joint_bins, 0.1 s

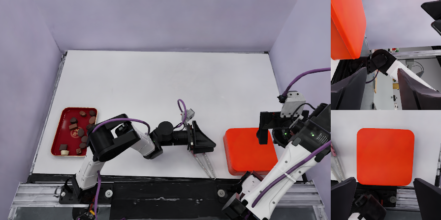R joints -45 48 74 -85 -29 -39, 142 -355 256, 66 3 -75, 5 -100 0, 84. L joints -60 120 48 74 28 -87, 151 -175 130, 3 -100 2, -7 1 100, 45. Camera -186 -1 951, 52 0 -86, -1 -100 0

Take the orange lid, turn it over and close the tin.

128 128 128 128 128 128 247 128 126 127 127 128 128 132
